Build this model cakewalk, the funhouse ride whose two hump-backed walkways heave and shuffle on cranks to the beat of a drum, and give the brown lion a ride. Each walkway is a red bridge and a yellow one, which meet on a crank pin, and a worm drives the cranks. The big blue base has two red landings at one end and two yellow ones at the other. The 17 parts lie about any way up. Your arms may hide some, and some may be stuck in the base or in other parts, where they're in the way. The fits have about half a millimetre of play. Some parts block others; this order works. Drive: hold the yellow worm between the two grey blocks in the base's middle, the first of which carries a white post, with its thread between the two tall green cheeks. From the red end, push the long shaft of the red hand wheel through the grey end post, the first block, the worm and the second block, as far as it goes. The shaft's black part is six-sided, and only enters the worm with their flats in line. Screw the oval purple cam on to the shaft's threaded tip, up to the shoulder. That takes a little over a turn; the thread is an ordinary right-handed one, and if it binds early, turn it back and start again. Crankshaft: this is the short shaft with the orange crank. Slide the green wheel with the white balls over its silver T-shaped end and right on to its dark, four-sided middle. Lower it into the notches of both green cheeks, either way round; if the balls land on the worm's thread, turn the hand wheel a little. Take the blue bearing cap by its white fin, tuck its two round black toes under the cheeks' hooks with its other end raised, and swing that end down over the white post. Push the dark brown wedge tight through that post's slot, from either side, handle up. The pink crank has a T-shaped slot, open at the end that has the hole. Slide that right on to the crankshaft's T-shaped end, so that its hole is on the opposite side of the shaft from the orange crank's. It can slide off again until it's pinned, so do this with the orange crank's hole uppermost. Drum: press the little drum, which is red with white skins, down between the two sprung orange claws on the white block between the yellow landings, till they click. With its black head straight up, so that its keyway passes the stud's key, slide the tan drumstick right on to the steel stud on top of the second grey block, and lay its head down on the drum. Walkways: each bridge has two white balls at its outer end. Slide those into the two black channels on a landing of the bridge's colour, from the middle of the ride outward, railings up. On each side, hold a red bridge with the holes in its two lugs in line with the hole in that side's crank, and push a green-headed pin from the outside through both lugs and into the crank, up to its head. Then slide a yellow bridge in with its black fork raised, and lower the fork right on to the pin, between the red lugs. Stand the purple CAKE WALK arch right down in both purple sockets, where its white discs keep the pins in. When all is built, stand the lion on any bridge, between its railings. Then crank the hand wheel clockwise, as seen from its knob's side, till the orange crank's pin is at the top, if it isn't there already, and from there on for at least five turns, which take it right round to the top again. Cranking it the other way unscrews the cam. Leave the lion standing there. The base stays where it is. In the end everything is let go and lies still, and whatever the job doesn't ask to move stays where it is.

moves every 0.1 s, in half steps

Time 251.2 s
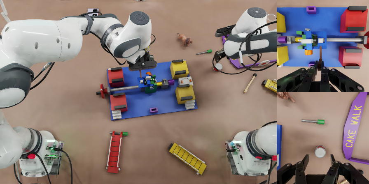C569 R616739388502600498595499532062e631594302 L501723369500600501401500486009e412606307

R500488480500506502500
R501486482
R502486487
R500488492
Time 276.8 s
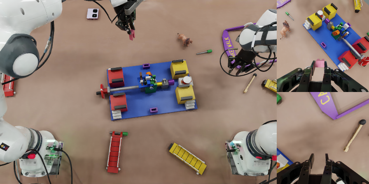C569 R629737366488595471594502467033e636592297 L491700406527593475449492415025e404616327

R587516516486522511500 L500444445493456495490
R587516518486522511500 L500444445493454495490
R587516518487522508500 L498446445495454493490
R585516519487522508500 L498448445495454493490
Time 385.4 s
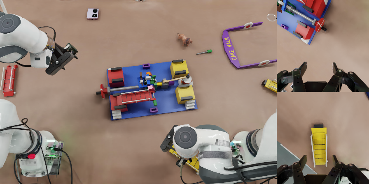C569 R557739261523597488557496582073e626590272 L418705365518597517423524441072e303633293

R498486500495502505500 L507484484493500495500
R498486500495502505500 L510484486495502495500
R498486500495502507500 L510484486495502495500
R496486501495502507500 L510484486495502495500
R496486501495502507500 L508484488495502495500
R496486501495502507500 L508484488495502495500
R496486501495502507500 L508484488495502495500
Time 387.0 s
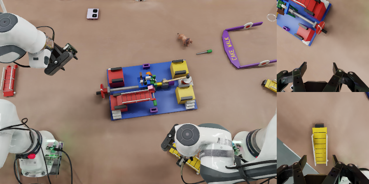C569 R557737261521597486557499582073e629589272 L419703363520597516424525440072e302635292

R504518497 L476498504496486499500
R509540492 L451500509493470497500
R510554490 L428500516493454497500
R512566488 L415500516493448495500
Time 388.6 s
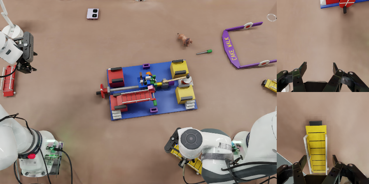C569 R561751260519597487558500581066e618591273 L373706366511598517512516402072e301639254

R496522489500498498460 L419530503503446495500
R496522489499498496460 L419530503503446495500
R498522488499498496460 L417532501503444495500
R496522489499498496460 L416534499503444495500
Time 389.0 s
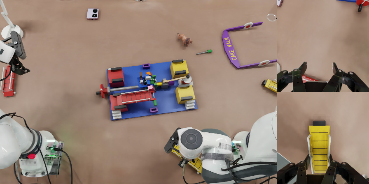C569 R561751259519597487558500582052e618591273 L361710365509598518540513409072e303642245

R496522489499498496460 L418534499505446495500
R496522489 L422536498505446495500e520520445
R496522489 L424538498505446495500e521520447
R496522489 L426538498507446495500
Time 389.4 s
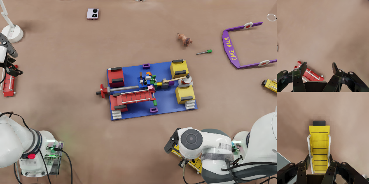C569 R561751259519597487558500582052e618591273 L348714364506598519564511424072e306643237

R496522491 L428538497507446495500
R497522493 L428540495507446495500
R497522493 L429542493507444495500
R497522493 L429544491507444495500
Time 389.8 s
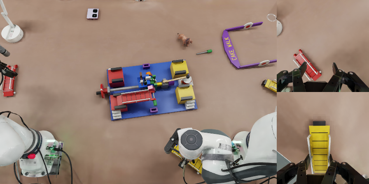C569 R560751259519597487557500582052e617591272 L337719362505598521583508445072e310645230

R497522493 L431546489507446495500
R497522493 L430548487507446497500
R497522493 L430550485506446497500
R497522494 L430552483506446497500e525508469
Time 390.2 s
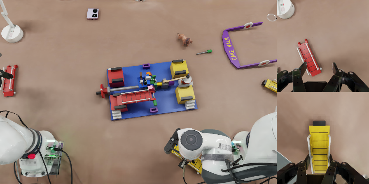C569 R560751259518597487557500582052e617591272 L327725359503597523596504471072e313647225

R499522494 L449538489504462499500e516504479
R499522494 L453536490506466499500
R499522494 L456532494506466501500
R499522494 L456532494506466501500
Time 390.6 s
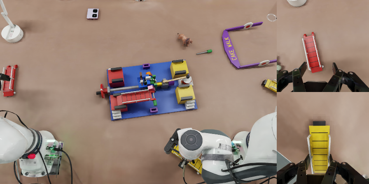C569 R560751259519597487557500582052e617591272 L321730356501597524599502490072e316648221

R499522494 L465526496506476501500
R499522494 L467524496504480501500
R499522494 L467522498505482503500
R499522494 L467522500505482503500
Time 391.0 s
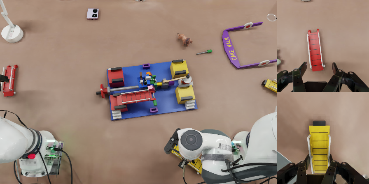C569 R560751259519597487557500582052e617591272 L318733355500597524600500500072e317649220

R499522494 L471520499505484503500
R499522494 L471520499505484503500
R499522494 L471520497505486503500
R499522494 L471520497505486503500
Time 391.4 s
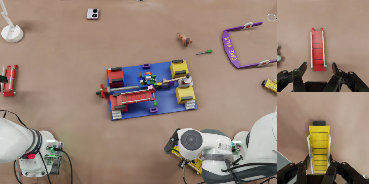C569 R560751259519597487557500582052e617591272 L315735354500597525600498507072e318650219

R499522494 L475516499505488503500
R499522494 L480512502503492506500
R499522494 L484510503503494506500
R499522494 L487508505503496507500
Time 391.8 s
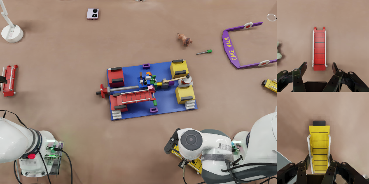C569 R560751259519597487557500582052e617591272 L314736353500597525599497511072e318650218

R499522494 L487508505503498507500
R499522494 L489508504503498507500
R499522494 L489508504503498506500
R499522494 L489508504503498506500
R499522494 L489508504503500506500
R499522494 L489508504503500506500
R499522494 L489508504503500506500
R499522494 L489508504503500506500
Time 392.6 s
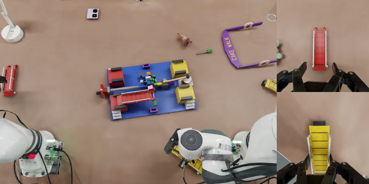C569 R560751259519597487557500582053e617591272 L314735353499597526599498511072e318650218

R499522494 L489508504503500506500
R499522494 L490508502
R499522494 L494508499
R499522494 L495506497
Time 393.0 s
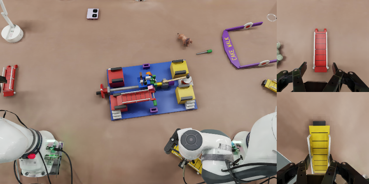C569 R560751259519597487557500582053e617591272 L313736354498596527599499511072e318651218

R499522494 L495504497
R499522494 L497502496
R499522494 L497502496
R499522494 L497502496
R499522494 L497502496
R499522494 L497502496
R499522494 L497502496
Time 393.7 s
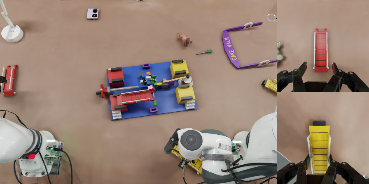C569 R560751259519597487557500582053e617591272 L313737354498596527599499511072e318650218

R499522494 L497502496
R499522494
R499522494
R499522494
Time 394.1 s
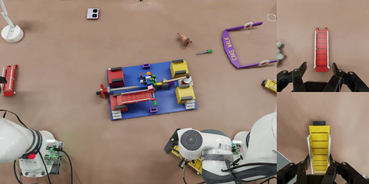C569 R560751259519597487557500582053e617591272 L312737354497596526599500512072e318649219

R499522494
R499522494 L502496502
R499522494 L502496502
R500512498 L503512506
R500500500 L502528510
R500500500499500496514 L505542513
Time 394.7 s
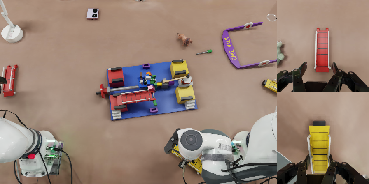C569 R560751259519597487557500582053e617591272 L312739354496596527599501512072e318649219

R500500500499500496514 L507550517
R500500500499500496514 L504548520
R500500500499500496512 L500542520
R500502502 L498536521e468502535
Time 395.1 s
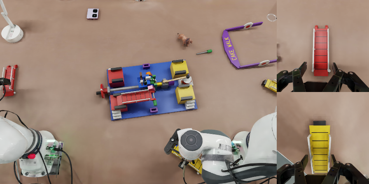C569 R560751258519597487557500582066e617591272 L312745355496596527599500512072e315651222

R500504502 L499534518e472500534
R502506502 L499532516
R502508502 L498530513
R500506502500502498500 L500524510
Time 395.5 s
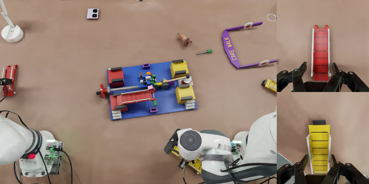C569 R561752258520597487557500582066e616592272 L312749357497596527599500512072e312651224

R498506502 L502522510
R498506502 L502522510
R496504501 L502518510
R496506501 L504518509
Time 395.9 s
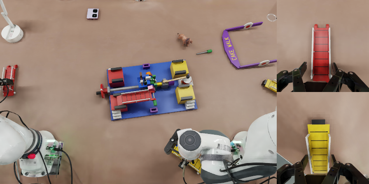C569 R561752258520597486557499582066e615592273 L312751357496596527599500512072e311652225

R496508501 L504516509
R496508501502504502500 L504518509
R496510501 L504518509
R496508501 L506516509
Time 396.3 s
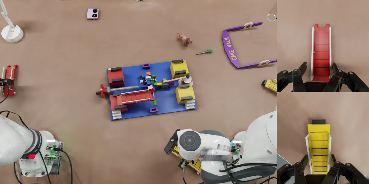C569 R561753258520597487557500582066e615592273 L311752357496596527599501512072e310652226

R496506503 L506512509
R496504503 L506510509
R496502503 L506508509
R496502503 L507508507
R496502503 L507508507
R496502503 L507508507
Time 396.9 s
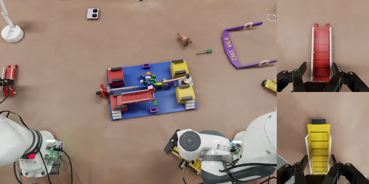C569 R561754258520597487557499582066e614592273 L311753357496596527599501512072e310652227

R496502503 L507508507
R496502503 L507508507
L505508507
L503506507
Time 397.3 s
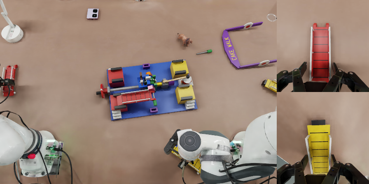C569 R561754258519597487559499581066e614592273 L312754358497596526599500511072e309652227

L501502506
hold
hold
hold
hold
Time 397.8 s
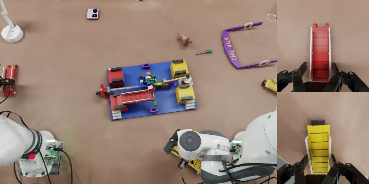C569 R561754258519597487559499581066e614592273 L312754358497596526599500511072e309652228

R500500502500498500460 L502500502500500498460
R500500502500498500460 L502500502500500498460
R500500502500498500460 L502500502500500498460
R500500502500498500460 L502500502500500498460
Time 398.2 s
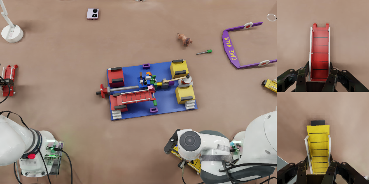C569 R561754258519597487559499581053e614592273 L312754358497596526599500511052e309652228

R500500502500498500460 L502500500500500498460
R500500502500498500460 L502500500500500498460
L502500500500500498460
hold
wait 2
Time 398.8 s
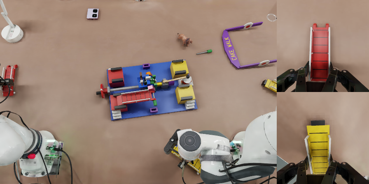C569 R561754258519597487559499581053e614592273 L312754358497596526599500511052e309652228

hold
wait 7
L504500499
L504500499
L504500499
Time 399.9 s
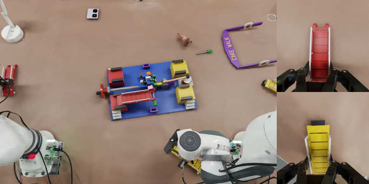C569 R561754258519597487558499581053e614592273 L312754359497596526599500512052e309653228

hold
hold
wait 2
R502488500 L502470498
R502474500 L502440498
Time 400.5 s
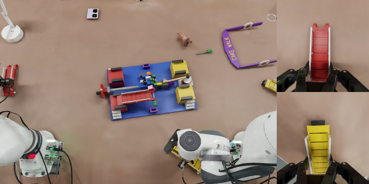C569 R561754258519597487558499581053e614592273 L313753359499597526599498512052e309653228

R502448500 L521408512498506502490
R500420502 L537384524499512506490
R494412513500496502490 L557396530499518506490
R489412527501494506490 L565418533500520508490
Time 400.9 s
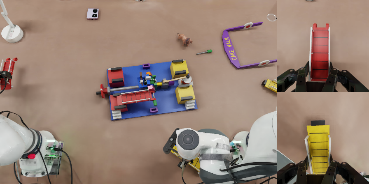C569 R560748259521597487557499582053e618591273 L319738363502597525600497505052e309649229

R489422537501492508490 L567440534497522507490
R494440532501492506490 L550462527497516505490
R494452536501490506490 L548464530499516504490
R491458538503488506490 L551462533499516504490
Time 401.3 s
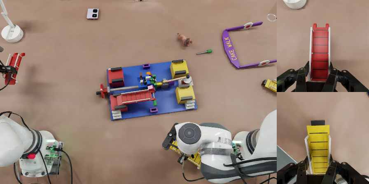C569 R558743265519597488553500585053e625590273 L330732367505597524600496496052e306647235

R486458545503488506490 L558456538499518504490e484464554
R488462535501490504490 L543464533499514506490
R487458537501490504490 L545464534500516508490
R485458539501488504490 L547464536499516506490
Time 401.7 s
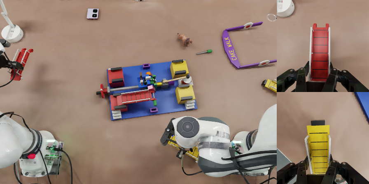C569 R555741271518598490548500588053e626590274 L341727371508597522599495486052e303646241

R482456546501486506490 L554462539499516506490
R486458535501490506490 L537468536500512508490
R486458535501490506490 L540468537500514508490
R487456537501488506490 L546468538500514508490
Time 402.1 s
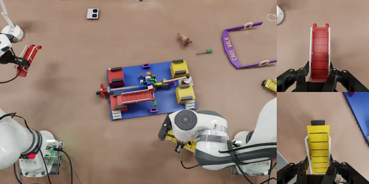C569 R552739277517598491542501591053e626590275 L351722374511597521597494477052e300645249

R484454544501486506490 L554466541501516508490
R488456535501490504490 L539472535501512508490
R488456535501490504490 L544474537501512508490
R487456537501488504490 L547474536500512508490
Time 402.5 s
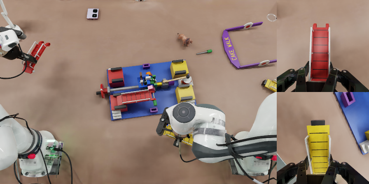C569 R550737284516598493537501593053e626590276 L362719378515597520594492468052e298644257

R483456542501486506490 L558470540500512508490
R488458533501490506490 L542476537500510510490
R488458533501490506490 L546476538502510510490
R486458535503488504490 L550476539502510510490
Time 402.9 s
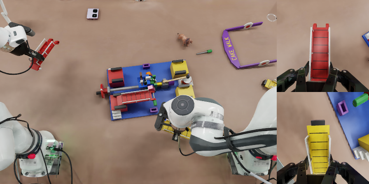C569 R547734290514599494531501595053e626590277 L373716380517597518591491459052e296643267

R483456542503486504490 L560474540501510508490
R488458533501488504490 L545478536503508507490
R486460533501488504490 L550478539504508509490
R484460536501488504490 L556478540503508507490
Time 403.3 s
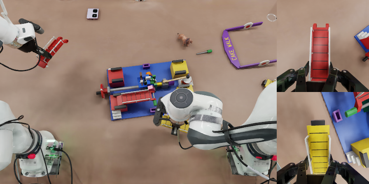C569 R545732297512599496524501597053e626590277 L384714382520597516587491451052e297642276

R481460540501486504490 L569476540503510507490
R486464531501490504490 L552478539505506507490
R484464534501490504490 L558480540505506507490
R482466536501488504490 L563480541507508507490
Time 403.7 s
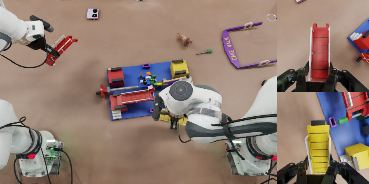C569 R542729303510599497518501598053e626590278 L395712384521597514582490444052e298640287

R479464541501486504490 L573478541507510505490
R482468532500490502490 L556482540507506505490
R482470532500490502490 L562484539507506505490
R478470535500488502490 L567486540507508505490
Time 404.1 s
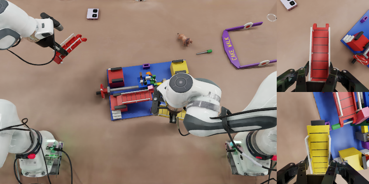C569 R540726309508600498512501599053e627590279 L406710385523596513577490437052e301639296

R475470541500486502490 L577488540507510503490
R478476533500488502490 L560490540507506503490
R476476535500488500490 L564492539507508503490
R474476535500488500490 L568490538509508502490
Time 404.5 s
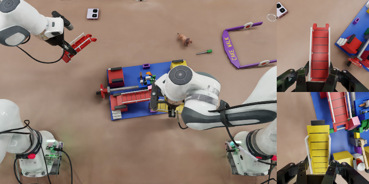C569 R537723316506600499506500600053e626590280 L418709386526596511571489431052e305638306

R471474542500486502490 L580490538509512502490
R476478533500490502490 L562492537509508502490
R476478535500488502490 L568492536509510502490
R474476537500488502490 L570492538511512502490
